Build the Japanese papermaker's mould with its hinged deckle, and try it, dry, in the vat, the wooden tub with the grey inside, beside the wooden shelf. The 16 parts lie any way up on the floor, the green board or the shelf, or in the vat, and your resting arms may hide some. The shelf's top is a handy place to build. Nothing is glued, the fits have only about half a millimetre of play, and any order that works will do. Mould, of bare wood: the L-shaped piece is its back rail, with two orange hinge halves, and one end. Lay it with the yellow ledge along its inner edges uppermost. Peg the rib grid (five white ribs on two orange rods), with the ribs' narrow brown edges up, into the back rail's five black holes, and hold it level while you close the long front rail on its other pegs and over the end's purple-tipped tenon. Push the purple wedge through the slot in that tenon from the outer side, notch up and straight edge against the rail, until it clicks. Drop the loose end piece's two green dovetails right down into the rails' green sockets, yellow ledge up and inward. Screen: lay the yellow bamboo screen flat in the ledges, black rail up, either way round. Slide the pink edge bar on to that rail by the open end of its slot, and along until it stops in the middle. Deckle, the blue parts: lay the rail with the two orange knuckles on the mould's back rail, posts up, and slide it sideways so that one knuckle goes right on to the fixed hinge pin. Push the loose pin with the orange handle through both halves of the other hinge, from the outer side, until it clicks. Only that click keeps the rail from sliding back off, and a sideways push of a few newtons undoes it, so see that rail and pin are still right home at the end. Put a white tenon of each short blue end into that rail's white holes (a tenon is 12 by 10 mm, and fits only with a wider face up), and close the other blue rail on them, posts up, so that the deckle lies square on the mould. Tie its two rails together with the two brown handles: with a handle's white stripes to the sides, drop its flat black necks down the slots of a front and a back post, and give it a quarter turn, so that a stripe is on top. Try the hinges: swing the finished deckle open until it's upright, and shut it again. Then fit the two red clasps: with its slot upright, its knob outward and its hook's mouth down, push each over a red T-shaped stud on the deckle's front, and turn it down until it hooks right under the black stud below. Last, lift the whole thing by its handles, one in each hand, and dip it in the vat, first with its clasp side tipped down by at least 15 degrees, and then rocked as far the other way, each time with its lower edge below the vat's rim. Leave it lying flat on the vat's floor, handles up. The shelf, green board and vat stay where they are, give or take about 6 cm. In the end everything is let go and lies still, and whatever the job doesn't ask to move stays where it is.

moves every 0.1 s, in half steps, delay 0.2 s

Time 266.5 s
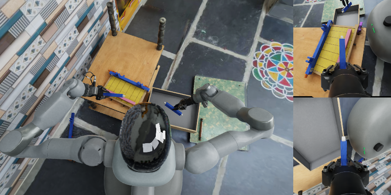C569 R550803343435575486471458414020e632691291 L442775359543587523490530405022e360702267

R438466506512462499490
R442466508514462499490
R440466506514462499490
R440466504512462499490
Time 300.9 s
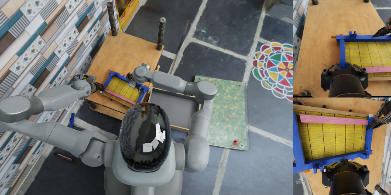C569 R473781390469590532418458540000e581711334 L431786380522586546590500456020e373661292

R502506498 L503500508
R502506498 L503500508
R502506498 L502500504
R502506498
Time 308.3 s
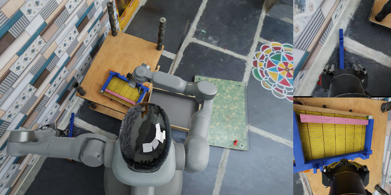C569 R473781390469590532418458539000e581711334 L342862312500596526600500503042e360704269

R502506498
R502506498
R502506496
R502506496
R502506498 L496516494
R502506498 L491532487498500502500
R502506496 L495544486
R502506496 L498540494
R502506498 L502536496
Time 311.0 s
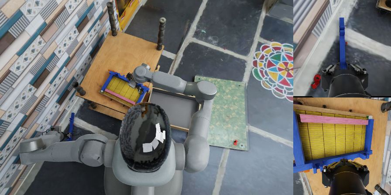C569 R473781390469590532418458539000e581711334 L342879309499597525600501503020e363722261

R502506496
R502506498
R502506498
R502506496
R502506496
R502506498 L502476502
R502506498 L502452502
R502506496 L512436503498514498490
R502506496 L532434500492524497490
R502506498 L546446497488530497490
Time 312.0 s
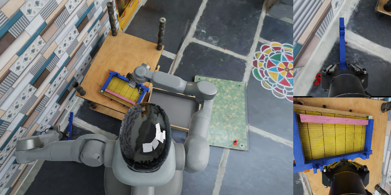C569 R473781390469590532418458539000e581711334 L342871310499597525600500501020e361714264

R502506498 L554458495488534495490
R502506496 L556462490488534495490
R502506496 L550460493486534497490
R502506498 L554460493486536497490
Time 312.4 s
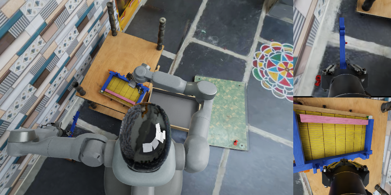C569 R473781390469590532418458539000e581711334 L351861309506599515598497478020e360701271

R502506498 L556458498490536495490
R502506496 L556458500490534495490
R502506496 L556458498488534497490
R502506498 L560454502490536497490
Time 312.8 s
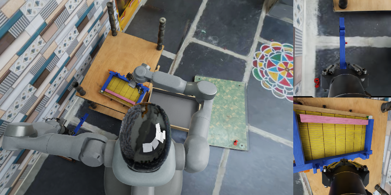C569 R473781390469590532418458539000e581711334 L360854307510599505590493457020e360693275

R502506498 L562450504492536495490
R502506496 L565448506492536495490
R502506496 L567448508492536497490
R502506498 L573444511494536496490
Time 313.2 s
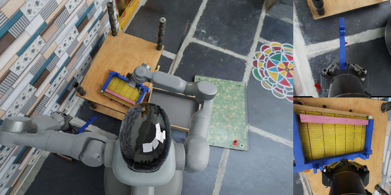C569 R473781390469590532418458539000e581711334 L371845307512599494576487437020e362685280

R502506498 L575440513496538494490e520448535
R502506496 L577436513498538494490e524444537
R502506496 L579436511498538494490
R502506498 L585432509498538494490
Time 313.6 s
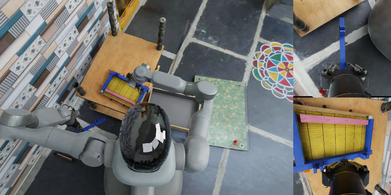C569 R473781390469590532418458539000e581711334 L386832310511598486554482417020e366675286

R502506498 L583430515502538494490
R502506496 L585428517504538494490
R502506496 L587426516504536494490
R502506498 L587424518506536494490
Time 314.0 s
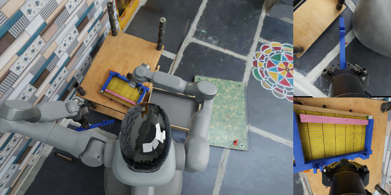C569 R473781390469590532418458539000e581711334 L400820312510598484532481407020e371665290

R502506498 L585424517506538494490
R502506496 L585424517505538492490
R502506496 L583424521507536492490
R502506498 L576426527507536490490
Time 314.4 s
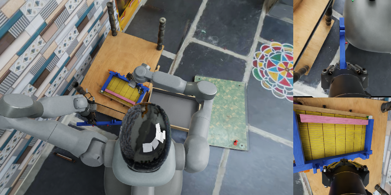C569 R473781390469590532418458539000e581711334 L417804316510598485507484402020e377654292

R502506498 L570426534505536488490
R502506496 L559428552503534488490
R502506496 L554428567503530488490
R502506498 L539444574505522490490e507498512
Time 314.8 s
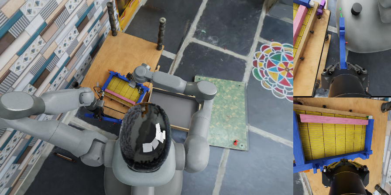C569 R473781390469590532418458539000e581711334 L434787323515598484477488403020e382646292

R502506498 L528460568507516492490e503506514
R502506496 L524468565506514494490
R502506496 L513480541504508498490
R502506498 L511486545504506498490
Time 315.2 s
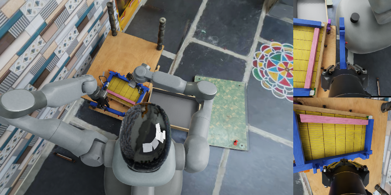C569 R473781390469590532418458539000e581711334 L442778336520597485463493407020e384645294

R502506498 L515488549504510496490
R502506496 L516486555506510496490
R502506496 L511488543506508498490
R502506498 L506492528504504500490
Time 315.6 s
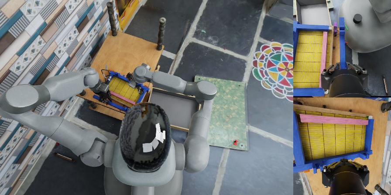C569 R473781390469590532418458539000e581711334 L445775345522597487458497409020e386645298

R502506498 L501506516
R502506496 L501518508e497514516
R502506496 L500520506e497516516
R502506498 L502516506
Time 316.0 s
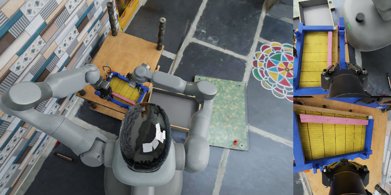C569 R473781390469590532418458539000e581711334 L446776349521597488456499410020e388646301

R502506498 L501514508
R502506496 L499514508
R502506496 L498514506500502500490
R502506498 L500512504
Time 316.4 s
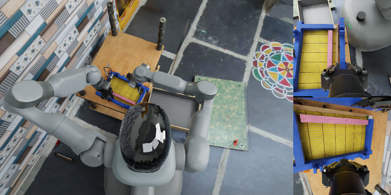C569 R473781390469590532418458539000e581711334 L446779350522597488456499410020e387648304

R502506498 L500504504
R502506496
R502506496
R502506498
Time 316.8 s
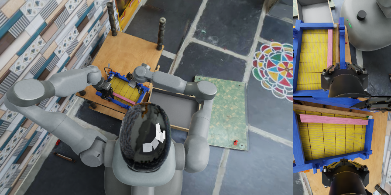C569 R473781390469590532418458539000e581711334 L446781350522597488456499410020e388649305

R502506498
R502506496
R502506496
R502506498
R502506498 L500506504
R502506496 L500510506
R502506496 L500512506502500498490
R502506498 L503510508
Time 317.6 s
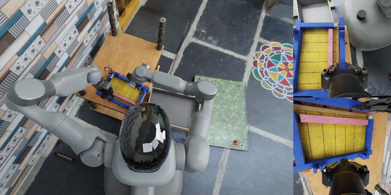C569 R473781390469590532418458539000e581711334 L446781351522597488456499410020e388649306

R502506498 L502512506
R502506496 L503512508
R502506496 L500506504
R502506498
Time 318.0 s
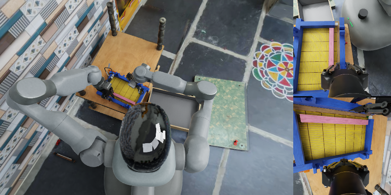C569 R473781390469590532418458539000e581711334 L447784352523597488455500410020e388650307

R502506498
R502506496
R502506496
R502506498
R502506498
R502506496
R502506496 L500502500
R502506498 L500502500502500498490
R502506498 L500502502
R502506496 L502502504
R502506496 L504502506
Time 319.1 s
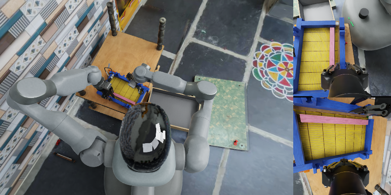C569 R473781390469590532418458539000e581711334 L447784353524597489455501410020e388651308

R502506498 L505502510
R502506498 L500500500
R502506496 L500500500
R502506496
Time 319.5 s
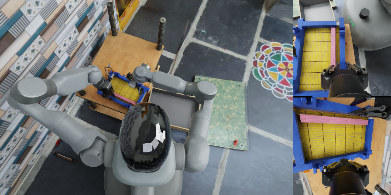C569 R473781390469590532418458539000e581711334 L447784354524597489455501411020e388651308

R502506498
R502506498
R502506496 L502500502
R502506496 L502500504
R502506498 L504502506
R502506498 L505502508498500500490
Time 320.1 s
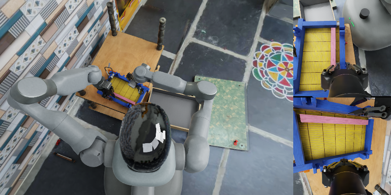C569 R473781390469590532418458539000e581711334 L448784354524597489455501411020e389651308

R502506496 L505502510
R502506496 L505502512
R502506498 L503502512
R502506498 L503502512
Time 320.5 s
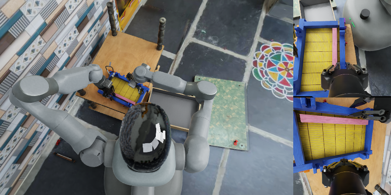C569 R473781390469590532418458539000e581711334 L449784355524596488455500411020e390651310

R502506496 L500500500
R502506496 L500500500
R502506498
R502506498
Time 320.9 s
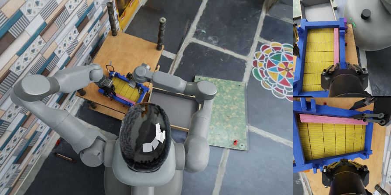C569 R473781390469590532418458539000e581711334 L449784356524596488455500411020e390651311

R502506496
R502506496 L498500502
R502506498 L496502502
R502506498 L496502502
R502506496 L496502504
R502506496 L496502504
R502506498 L496502502
R502506498 L496502502
R502506496 L496502502
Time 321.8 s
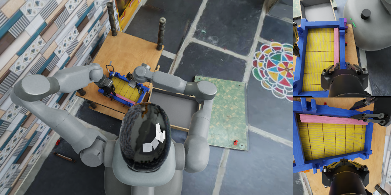C569 R473781390469590532418458539000e581711334 L449784356524596488455500411020e390651311

R502506496 L496502502
R502506498 L496502502
R502506498 L496502502
R502506496 L496502502
R502506496 L494498502
R502506498 L494496502
R502506498 L494498502
R502506496
R502506496
R502506498
R502506498
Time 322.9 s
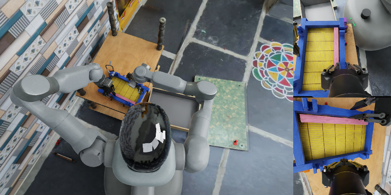C569 R473781390469590532418458539000e581710334 L448784357523597488455500410020e390651311

R502506496
R502506496
R502506498
R502506498
R504480496 L502500500
R506454494
R526444506 L502500500500500500514
R547448519504500500500 L502500500500500500505
R560460522
R562470522504500498539 L498484502
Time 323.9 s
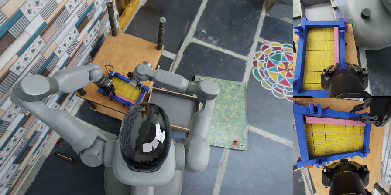C569 R479775390471590531418459540000e585707333 L448784357523597488455500410026e390651310

R568480524506498498539 L494468504
R574486523506500498531 L492460506
R547488517504500498512 L494476504
R547500509e529484484 L478478493500500502500
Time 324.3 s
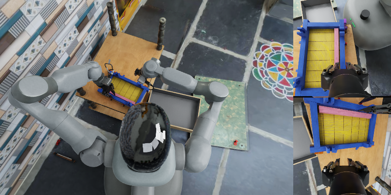C569 R492772394472590533417460538036e594704330 L447778357523597488455500411025e389649307

R558512504500498496500e537488480 L459472481498500504500
R576520505500500494500 L455466479498500506500
R548508505 L473480484
R544516497500500496500 L466500476498500504515
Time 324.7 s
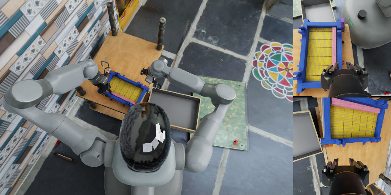C569 R503774395474591533415462537038e601703326 L440772355521597488456498410025e387647302

R550524491500496496500 L448512463496500506515
R561534486498498496500 L441516458495498508510
R544520491 L464510470496498506500
R541520489500498496500 L466520470496498504500e481514481
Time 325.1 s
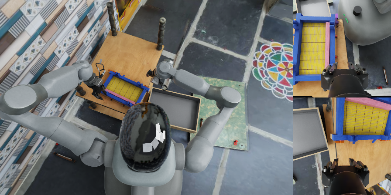C569 R513779393477592532414465536038e607704321 L431773350516598487456495410039e383647296

R549526485 L456532467496500506500e475520482
R561536478498498496500 L449540459494498506500
R541522485 L470526472
R539520487498498496500 L470530474498498504500
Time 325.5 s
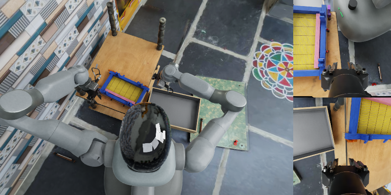C569 R521785390478593531412468535038e612705317 L423778345513598485457492410039e380649292

R547528481 L460538470498500506500
R559536476498498496500e534522460 L453546461496498506500
R539522481e522518473 L472530474
R537516486500500498500 L474532476496498504500
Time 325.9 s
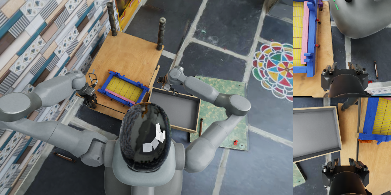C569 R531791386480594529411471534038e618707311 L415785340509598484458489410039e378651291

R547520483500498498500 L464542474
R560532474498498496500 L456554465496498506500
R541520485 L470536476
R539520483498500498500 L473534478
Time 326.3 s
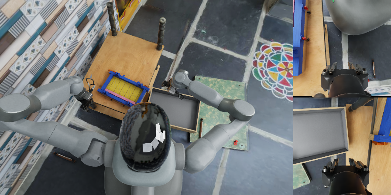C569 R540797382482595527410473534038e622709305 L408792335506598483459487410039e376654290

R547524479498498498500 L462546474500498504500
R560532474498500496500 L456554465498496506500
R541520483e516512469 L472536476
R539518481498500498500e516512469 L473536478
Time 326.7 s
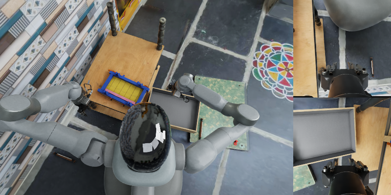C569 R549802377484595525409476533038e627710299 L401801330503598483460485409039e374657290

R549520479498498496500 L462546476500498504500
R561526476 L456554465498496506500
R539518483 L471534478
R541518481498500496500 L470534476500498504500e488522493
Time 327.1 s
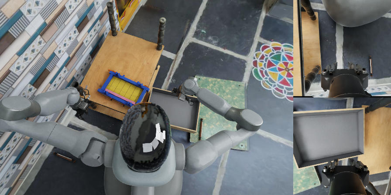C569 R560809372486596523408479533038e631711291 L393810325500599483462484409039e372661290

R549520477 L462544474e485526491
R560528470498498496500 L458552463500498504500
R543518479 L468534476
R541516481498500496500 L470534474500498504500
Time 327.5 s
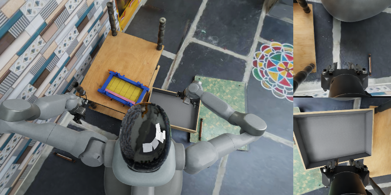C569 R570814367488597521407482532038e633710285 L386819320498599484463484409039e370666290

R551522477 L462542472502498504500
R562528470496500496500e513506459 L455550459500498504500
R545518481e508506473 L468532472
R543510487500502496500 L468532472502498504500
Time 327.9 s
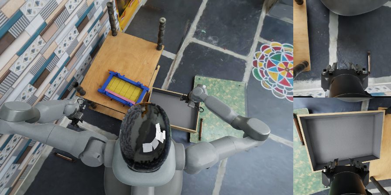C569 R577818362490598519406484531038e636710280 L380825316496599485464484408039e368670289

R551514481 L460540470504500506500
R562524468498500496500 L453548453500498506500
R545516479 L470530472
R543514479498500496500 L468530470502498504500
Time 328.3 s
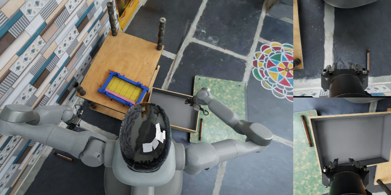C569 R587822357492598518406487531038e637710274 L373833310493599487464485408039e366674288

R550518475498498496500 L460538468504500504500
R564524466496500494500 L453544449502498506500
R545514479 L466528470
R543512479498502496500 L468526466502500504500
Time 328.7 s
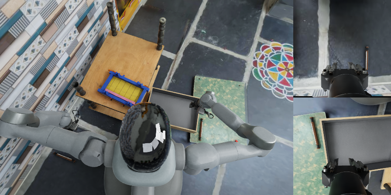C569 R596827351495599515405490530038e639709269 L365840304491599489465487407039e365679286

R552516473498500496500 L460534464504500504500
R566522464496500496500 L453540447502498506500
R545512477 L466526468
R545512479498500496500 L466524466502500504500
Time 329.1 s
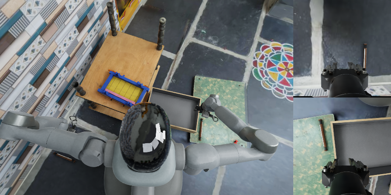C569 R607831344497599512405494530038e640708264 L357848296488599492466489407039e363684284

R550516473498498494500 L460530462506500504500
R564522462496500494500 L450536443504500506500
R543514475 L466524462
R537522476496500496500 L466522462504500506500
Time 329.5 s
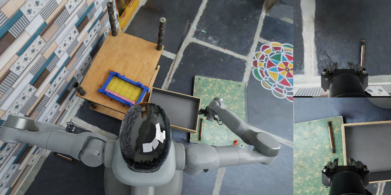C569 R617835338500600510404497529038e640707261 L350854289485599496466491406039e362689281

R534532468496498496500 L459526461508500505500
R539542457494496496500 L452530437504498506500
R528526474 L463518460
R516532475496498498500 L466516462504500506500
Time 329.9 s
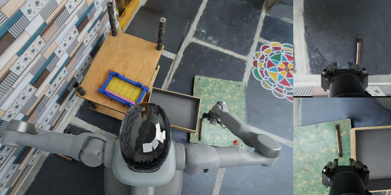C569 R624841331502600506404500528038e640707259 L343859281482598500466494406039e361694277

R506542474496494500500 L463518460508502505500
R502546468494494500500 L462520444
R503536480496496500500 L465514460502500504500
R501522492 L477508479
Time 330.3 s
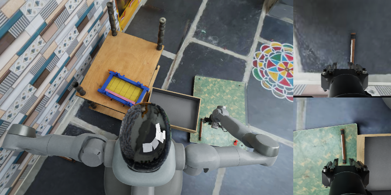C569 R626848325502600503403501525038e640708260 L337862274480598504466497406039e360697273

R498516494500496500500 L485506477502500504500
R492516495500496502500 L485504481
R488516495498496502500 L486506475502500502500
R492512499 L487504483
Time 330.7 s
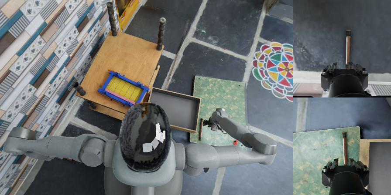C569 R626853321502600501403502523038e640709261 L333864270478597506466498406039e360700271

R492510501 L489504481
R494510498500498502500 L489502487502500502500
R494510498 L491502485
R494510498500496502500e499498516 L491504483
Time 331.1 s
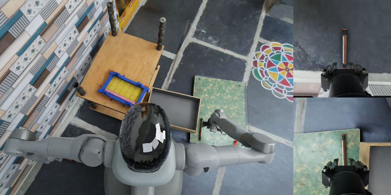C569 R625856319501600500402501522038e639710263 L330865267477597508466500406039e360702269

R494506502e499496514 L493502488
R500500506 L497500492
R501498510 L500500496
R499496512
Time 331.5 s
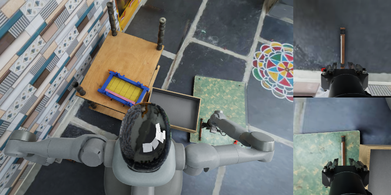C569 R624858317500600499402500520038e639710264 L329865265477597508466500406039e360703268

R499496510
R499496510
R497496512
R497496510
R497496510
R499496510
R499496510
R499496510
R499496510
R499496510
R499498510
R499498508
R499498508
